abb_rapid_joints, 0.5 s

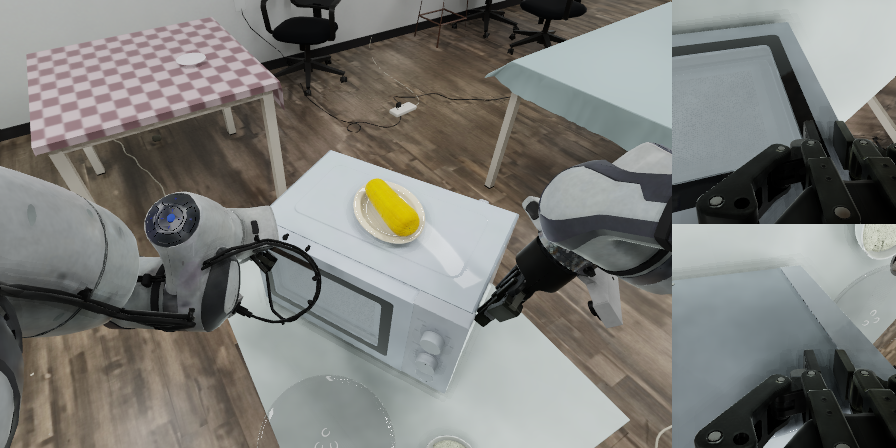R joints 38 -22 -42 -148 15 126 -69, 398 -209 230, -5 45 -89, -83 47 29, 19. L joints -9 -3 1 -153 -5 185 29, 552 203 211, 57 -8 -82, 48 84 25, 18. Camera 11 13 826, 71 4 -70, 3 -100 -3
T_ROB_R: MoveAbsJ [38.2,-22.2,-42.5,-148.2,15.4,126.0,-69.5], vmax, fine, tool0;
T_ROB_R: g_MoveTo 18.6;
T_ROB_L: MoveAbsJ [-8.9,-3.1,0.9,-152.8,-4.6,185.2,29.1], vmax, fine, tool0;
T_ROB_L: g_MoveTo 18.5;

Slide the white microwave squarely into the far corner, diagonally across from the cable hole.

T_ROB_R: MoveAbsJ [39.7,-22.8,-41.0,-147.9,18.0,127.4,-68.2], vmax, fine, tool0;
T_ROB_R: g_MoveTo 18.9;
T_ROB_L: MoveAbsJ [-11.9,-2.3,2.3,-149.5,-8.8,186.0,32.6], vmax, fine, tool0;
T_ROB_L: g_MoveTo 18.3;
